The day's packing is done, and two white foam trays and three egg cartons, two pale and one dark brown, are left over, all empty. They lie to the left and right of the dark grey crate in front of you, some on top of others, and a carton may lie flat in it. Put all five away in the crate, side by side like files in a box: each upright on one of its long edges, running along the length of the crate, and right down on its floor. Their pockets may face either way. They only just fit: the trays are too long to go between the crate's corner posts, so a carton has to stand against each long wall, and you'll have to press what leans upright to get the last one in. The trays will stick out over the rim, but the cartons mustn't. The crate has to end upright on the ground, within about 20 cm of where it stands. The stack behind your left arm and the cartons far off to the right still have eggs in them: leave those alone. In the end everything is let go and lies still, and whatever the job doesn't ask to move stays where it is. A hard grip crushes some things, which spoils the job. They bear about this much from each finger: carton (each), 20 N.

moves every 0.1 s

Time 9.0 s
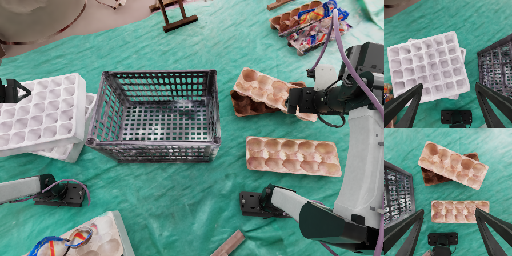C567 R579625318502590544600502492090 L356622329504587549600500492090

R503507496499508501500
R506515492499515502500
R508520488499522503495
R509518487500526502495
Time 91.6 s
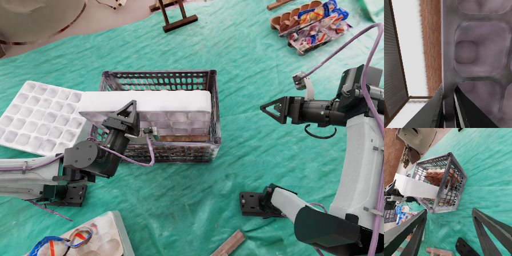C567 R550620312432559543572561531079 L454614316530502595497600499013

L503510523499505501490
L503507522499505501490
L503505520499504500490
L503505520
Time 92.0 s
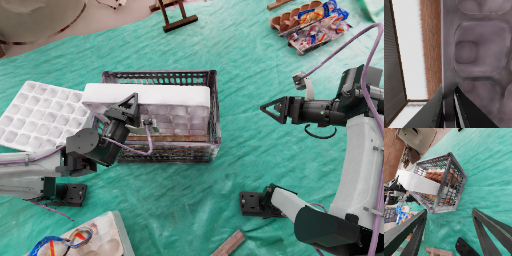C567 R550620312432559543572561531079 L454615323534503594496600498013

L503505519
L503504519
L503502518
L502499517
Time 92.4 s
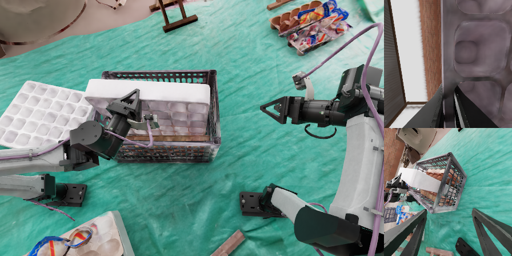C567 R550620312432559543572561531079 L454617328535504594495600497013

L502497516500499499490
L503497515501498500490
L502497514501496499490
L502497513501495500490
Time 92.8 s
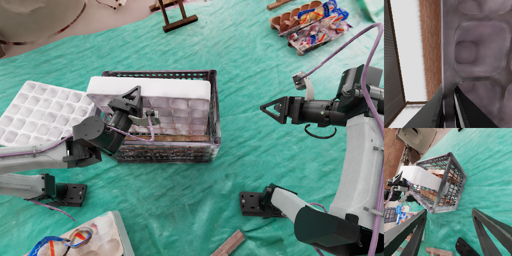C567 R550620312432559543572561531079 L455617330534504594496600497013

L500497512500494500490
L499498512500494500490
L498500509500494500490
L497501507500495500490
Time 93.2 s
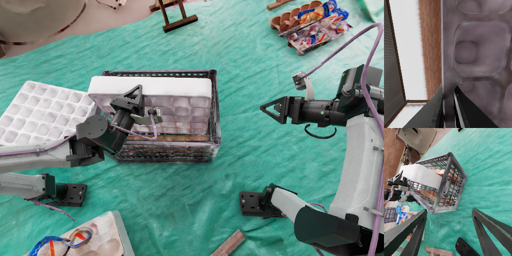C567 R550620312432559543572561531079 L455617331533504594496600497013

L497502504500495500490
L498504501500496500490
L498504502500496500490
L496504503500495500490
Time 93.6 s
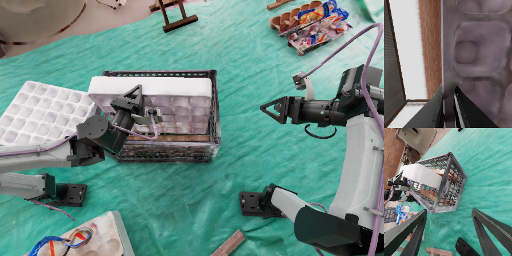C567 R550620312432559543572561531079 L455617331532504595496600497013

L496503504500496500490
L496503504500496500490
L496503503500496500490
L496504504500496500490
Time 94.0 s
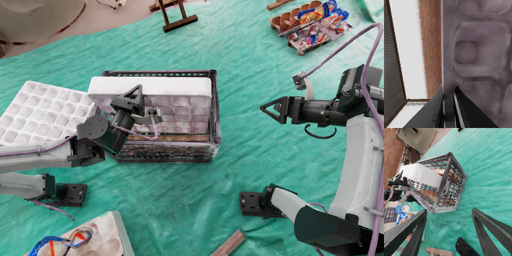C567 R550620312432559543572561531079 L455617331532504595496600497013

L497504503500496500490
L497504503500497501490
L498504502
L499504501
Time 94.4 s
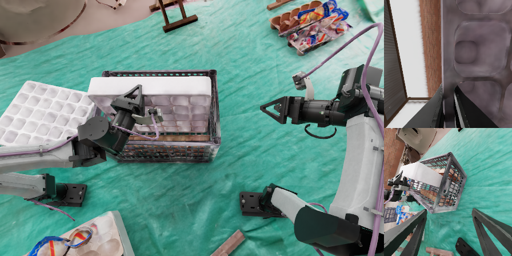C567 R550620312432559543572561531079 L455617331530503595497600498013

L499504501
L499504501
L499504501
L500503501
L499503501
L500503501
L500503501
L500503501
L500503501
L500503501499500501531
L500503501499500501531
L500501500500500501523
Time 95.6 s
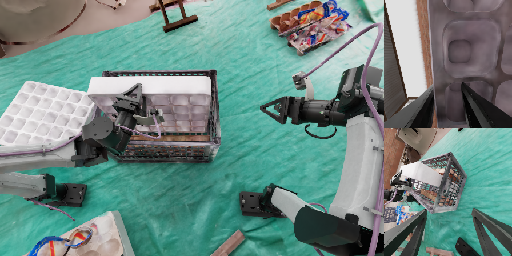C567 R550620312432559543572561531079 L455620332528505596494600496042

L500493499
L499489493502502497500
L497490488502502497500
L496490483502502497500
